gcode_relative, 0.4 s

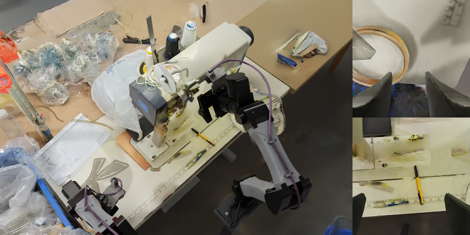R 272 -271 310, 83 0 -56, 0 -100 -1, 87. L 262 239 53, 6 -26 -96, -98 -21 0, 36. Camera -175 246 1255, 42 -35 -84, -63 -77 0

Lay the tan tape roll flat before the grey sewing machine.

T2 G91 G1 X4.3 Y-2.4 Z-15.6 A0.0 B0.0 C0.0 S35.6
